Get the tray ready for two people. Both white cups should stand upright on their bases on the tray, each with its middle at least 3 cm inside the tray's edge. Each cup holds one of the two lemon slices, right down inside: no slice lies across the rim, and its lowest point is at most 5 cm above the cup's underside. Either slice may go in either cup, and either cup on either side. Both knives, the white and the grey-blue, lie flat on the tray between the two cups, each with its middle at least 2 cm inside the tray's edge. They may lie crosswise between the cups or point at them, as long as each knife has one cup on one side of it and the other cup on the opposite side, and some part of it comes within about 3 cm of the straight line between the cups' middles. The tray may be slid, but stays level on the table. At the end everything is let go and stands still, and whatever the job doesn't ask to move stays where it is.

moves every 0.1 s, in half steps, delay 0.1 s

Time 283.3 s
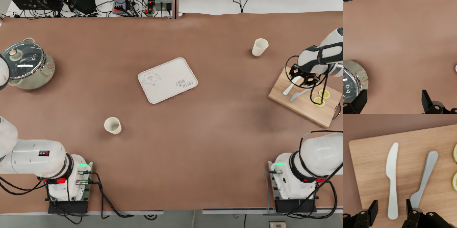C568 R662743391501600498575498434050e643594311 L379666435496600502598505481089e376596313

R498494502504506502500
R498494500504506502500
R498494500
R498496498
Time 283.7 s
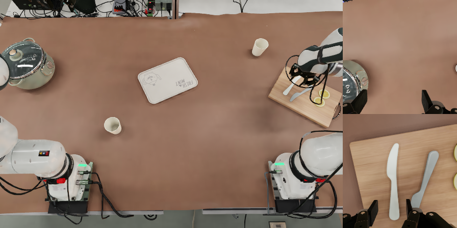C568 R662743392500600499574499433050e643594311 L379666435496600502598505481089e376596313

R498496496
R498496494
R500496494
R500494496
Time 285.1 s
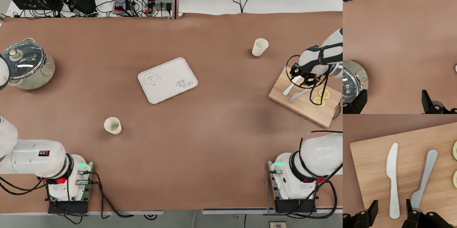C568 R661742391500600500573500432050e643594310 L379666435496600502598505481089e376596313

R498556502498500500494
R498562504498498500494
R500556508
R500552510
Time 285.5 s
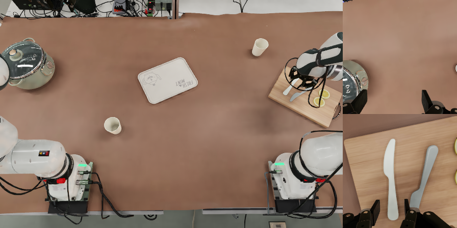C568 R661746390500600500572500430044e643595312 L379666435496600502598505481089e376596313

R502544512
R502540512
R502534514
R502534514
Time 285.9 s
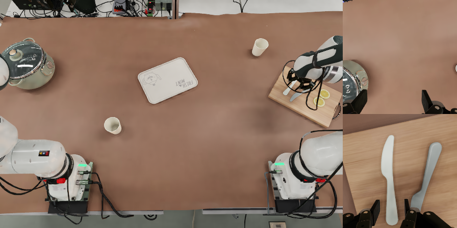C568 R661750389500600500572500430044e643596316 L379666435496600502598505481089e376596313

R502534514
R504534514
R504532514
R504530514
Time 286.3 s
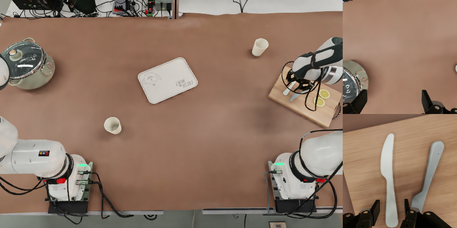C568 R661752389500600500572500430044e643597317 L379666435496600502598505481089e376596313

R504528514
R504524516
R504522516
R504522516
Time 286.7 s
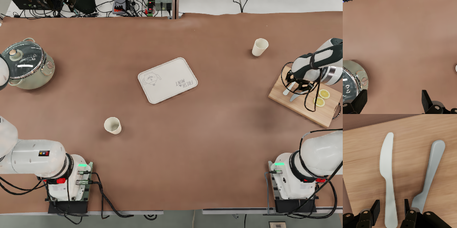C568 R661753389500600500572500430044e643597318 L379666435496600502598505481089e376596313

R504522516
R504520514
R504516510
R502510506
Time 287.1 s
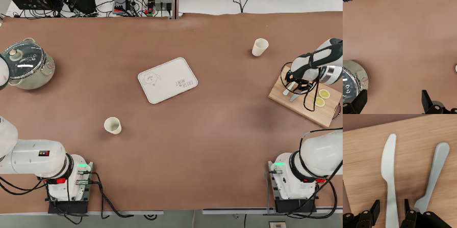C568 R661755390500600499573500432044e644598320 L379666435496600502598505481089e376596313

hold
hold
R498496496
R500496496
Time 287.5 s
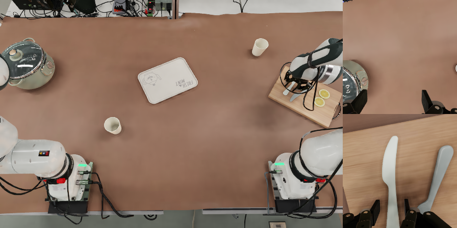C568 R661756391500600499573500432044e644600322 L379666435496600502598505481089e376596313

R500496496
R500496496
R500496496
R500496496
R498496496
R498496496
R498496496500502500460
R498496496500502500460
R498496496500502500460
R500500494500500500474
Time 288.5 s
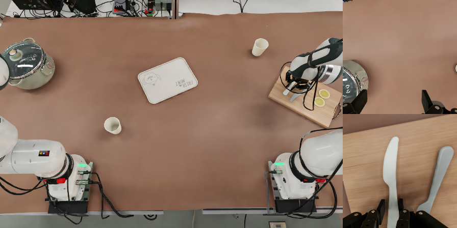C568 R661756392500600500573500432022e644599322 L379666435496600502598505481089e376596313

R498500494500500500484
R498500494500500500484
R498500494500500500484
R498500494
R500500496
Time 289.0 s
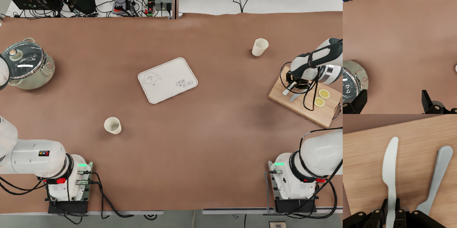C568 R661756391500600500573500432017e644599322 L379666435496600502598505481089e376596313

hold
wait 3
R498486502
R494472502
R460446503
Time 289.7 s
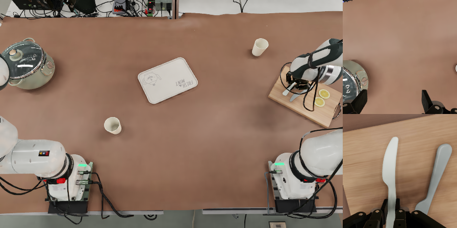C568 R661756391500600500573500432017e643599321 L379666435496600502598505481089e376596313

R426422507
R372420508
R332428509
R308452507498492496490 L506506488
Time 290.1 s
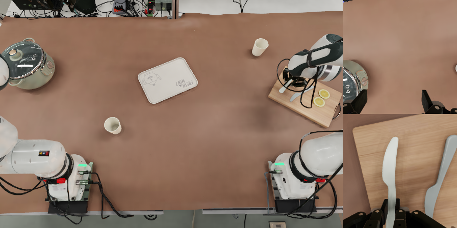C568 R650749392499600500573501431017e641596316 L379666435496600502598505481089e376596313

R304474505498484496490 L510514476500502498500
R308490507498472496490 L527534440498506496500
R316498511498464496490 L542548409498510496500
R318500521498456494490 L560564367496516494500
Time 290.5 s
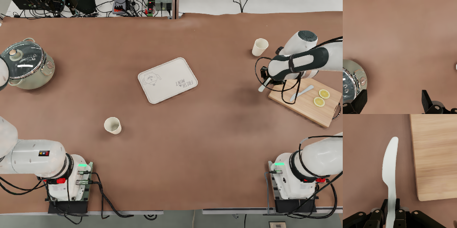C568 R619744391498600500579502439017e634594311 L380670433496600501598504481089e377595312

R315504529498450494490 L571574337494520494500
R309512535498448494490 L573582319494524494500
R305520537498448494490 L573586315496526496500
R303528539498448494490 L573590317498528496500
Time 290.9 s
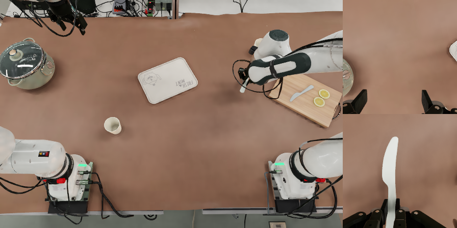C568 R591743390498600501592502461017e627596313 L390682414497600496596502472089e378591299

R301530539498448494490 L571592319498528498500
R299532539498446494490 L571594323498528498500
R299534541498446494490 L571596329498528500500
R299534541498444496490 L569596333498528500500
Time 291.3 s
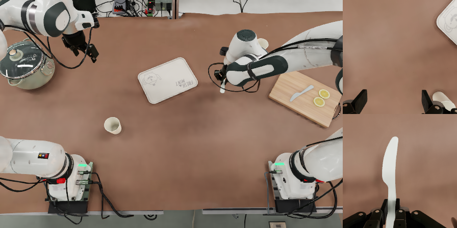C568 R562744391499600500599502486017e618601320 L401697390496600493591501459089e380588284

R297536543498444496490 L567596335498528500500
R297538543500442496490 L563596335498528500500
R297540545500442494490 L559596337498528500500
R295542543500446494490 L557594337498526500500
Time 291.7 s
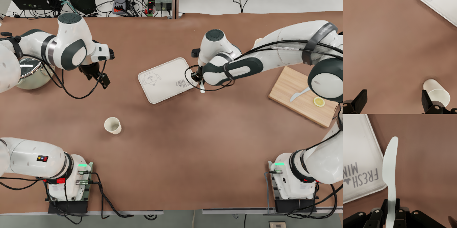C568 R533746392498600500599502514017e606611328 L412714367493599490585501447089e380588275

R293544542500450494490 L555594339500526500500
R307544545500460496490 L549586353500520500500
R321546545502468496490 L542578365502516500500
R365542546502480496490 L530556398504508498500
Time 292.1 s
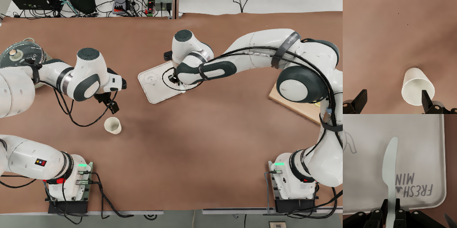C568 R504748393499600499592502538017e593627333 L420729344490599488576500436089e381588271

R403538544502490496490 L521536428
R447532541504496496490 L513516460
R477524540504498496490 L506502482
R495518534504498494490 L504496492
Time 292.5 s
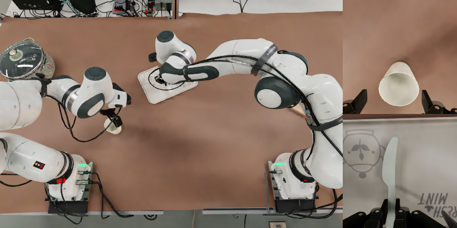C568 R489752395498600498590503543017e584641335 L423736333489599488574500433089e381588269

R504514528504498494490 L504494494
R506512524504498494490 L504494494
R506514522504498494490 L504494494
R502514520 L502494494
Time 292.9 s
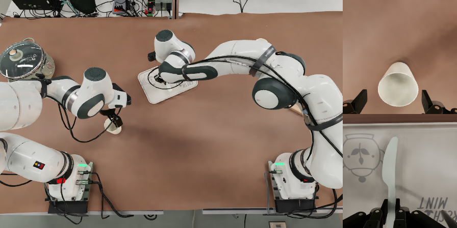C568 R489752396499600499590501544017e583643335 L424736333490599488574500433089e381589269

R498510516 L500494494
R494504510 L500494496
R494498504 L498494498
R496494500
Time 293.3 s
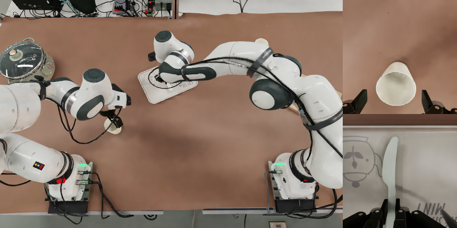C568 R489755399501600500590499545017e583646336 L424736332491599490575500434089e380589267

R498492496
R500494496
R504496496
R506498498
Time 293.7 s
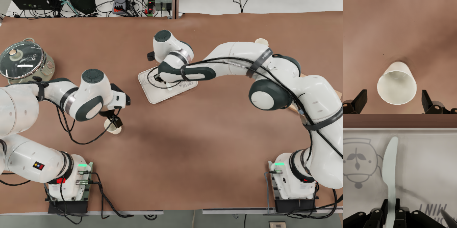C568 R488754399500600500589500545017e582647336 L424735332491599491575501434089e379589266

R506498498
R506498498
R506498498
R506498498
R506498498
R496508494 L502506498
R488518490500504500490 L500508496
R484528492 L500514494
R484540496 L500518494
R484542500 L500522494
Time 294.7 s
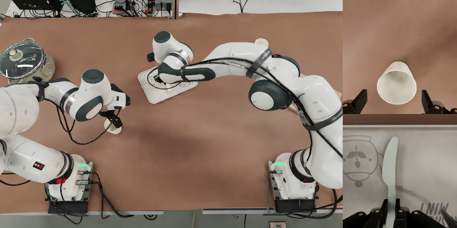C568 R488755397501600499590500544017e582647336 L424735332491599490575501434089e380589266

R486542506 L502526494
R484532510502504502516 L504528498
R482524512504504502516 L506530500
R482514512504502504516 L506530502
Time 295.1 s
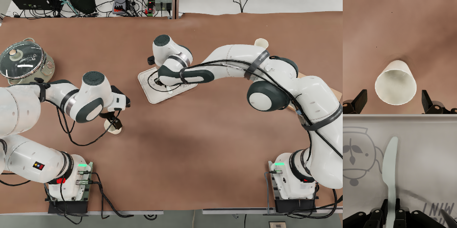C568 R489759396502600498590499544021e581649336 L423737331490599490575501433089e380589267

R486508510504502504507 L504528504
R490494510504502504500 L502528504
R496480510504502504500 L502528506
R534462507 L500528506
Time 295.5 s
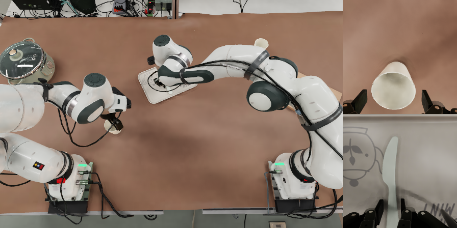C568 R489759396502600498590499544032e582649336 L424740330491599490575500434089e382588271

R572444505 L500528506
R628444498504504502500 L496530506
R672446491 L494532506
R702458481502510502505 L492530506
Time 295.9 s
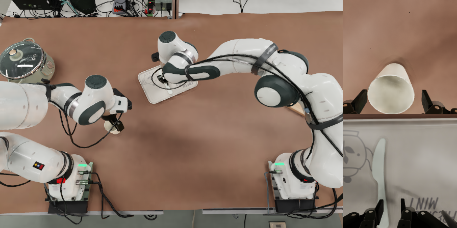C568 R496754398501600500590499543032e587639336 L424743330491599489575499434089e383588274

R715468472502516502505 L490526506
R715474466502528504509 L490520506
R709478464502536504505 L492516508
R701478465504548506510 L492512510
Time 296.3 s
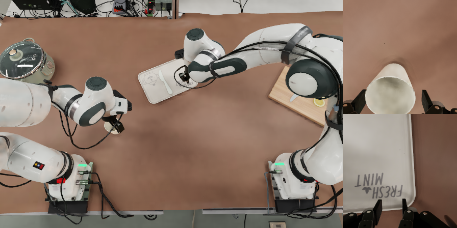C568 R527750398503600501593497536039e602619333 L424745329492599489575499434089e384588276

R693478469506554508506 L494510512
R686476473508558508510 L494510512
R684476475508560508505 L494510512
R682476477508560506510 L494510510
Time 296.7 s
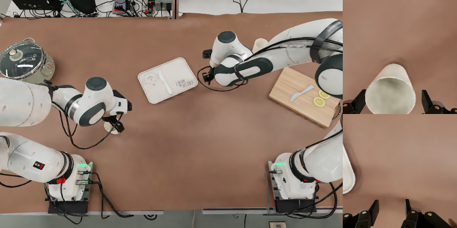C568 R557749395503600502599496512050e614606326 L424745330492599489575499434089e384588277

R680476481510560506506 L494508506
R678476485510560506511 L498504502
R676476487510560508506
R676478489510562506510
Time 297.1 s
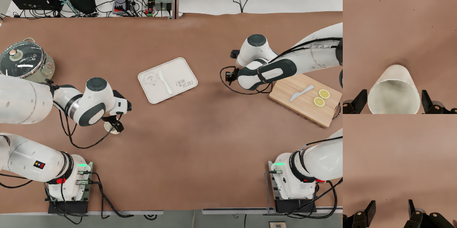C568 R587749392505600503599495484061e623599318 L423747330491599490575500434089e385588279

R676478493512562506505 L502496502
R674478495512560504510 L502496502
R674480497514560504506 L502496502
R676480499514558502506 L502496502
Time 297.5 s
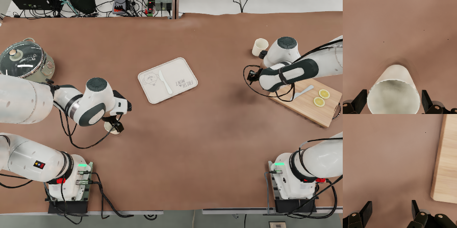C568 R616748389506600504590496456071e632595313 L423747330491599490575500434089e385588279

R678482501514558500500 L502496502
R680484503512556498500
R682486505512556498500
R682490509512550498500
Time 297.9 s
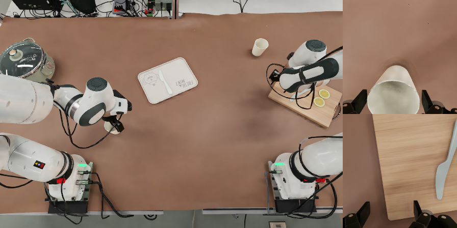C568 R644748386509600504573496432074e639594310 L423747331491599490575500434089e385588279

R684494511512546496500
R670506513510534496500
R658520515510524496500
R616534522508512498500
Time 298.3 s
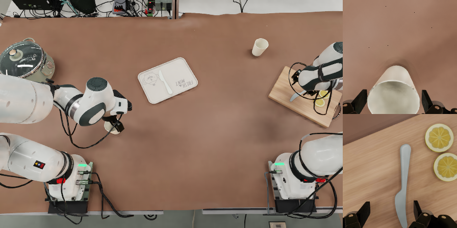C568 R670748383511599504556498417074e644594310 L423747331491599490575500434089e385588279

R582544529506506498500
R545542535
R523538538
R513524538
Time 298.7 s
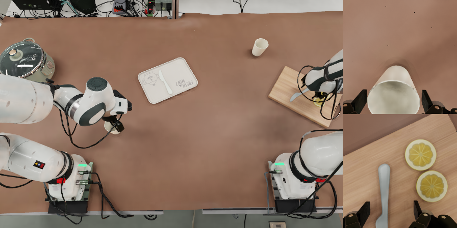C568 R681752382511599505552498415074e647596315 L423747331491599490575500434089e385588279

R513512536
R515504534506500498500
R517500534506500498500
R517500532506500498500
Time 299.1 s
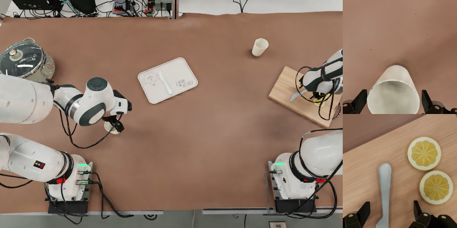C568 R680755383512599504552498415074e647597318 L423747330491599490575500434089e385588279

R516502528
R512504518
R506506510
R502504502
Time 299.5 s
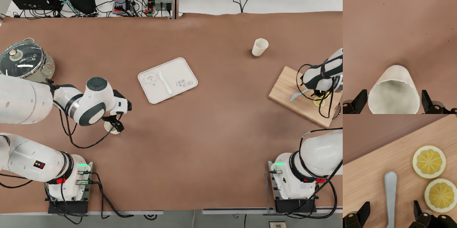C568 R682754386512599507552499415074e647598319 L423746331491599490575500434089e385588279

hold
R496498498
R496496498
R496496498
